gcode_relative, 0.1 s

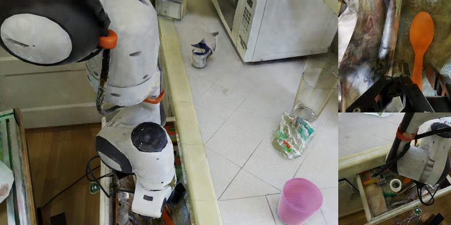R 386 -144 -172, 8 1 -100, 99 10 8, 32. Camera 239 -527 641, 27 64 -72, 92 -39 0

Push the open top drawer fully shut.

G91 G1 X-3.3 Y0.7 Z11.2 A0.1 B0.7 C2.1 S32.3
